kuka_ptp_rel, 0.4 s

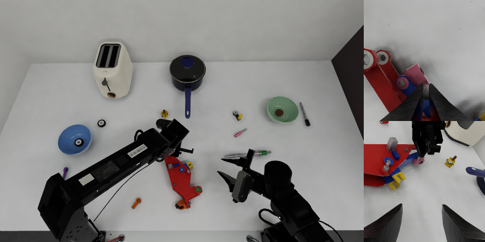R joints 20 41 26 -14 -30 -51, 222 -130 128, 52 74 -44, 82 -28 49, 42. L joints -44 103 77 -45 -10 -28, 314 44 59, 33 -10 -94, -24 -97 1, 5. Camera 56 -1 805, 44 1 -90, 0 -100 -1

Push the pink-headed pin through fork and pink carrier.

R: GRIP(42.4)
L: PTP_REL {A1 -0.08, A2 -0.25, A3 -0.56, A4 0.44, A5 -0.21, A6 0.00}
L: GRIP(18.2)
